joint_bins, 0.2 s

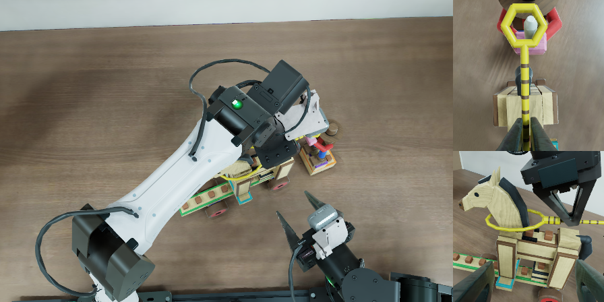R joints 76 16 25 -26 46 7, 161 -97 243, 85 48 -22, 51 -86 9, 55. L joints -46 108 108 -67 10 24, 293 -85 220, 15 -40 -90, -94 -33 -1, 4. Camera 29 31 896, 35 -1 -94, -3 -100 0

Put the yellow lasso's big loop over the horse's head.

128 128 128 128 128 128 153 128 130 130 126 127 128 0
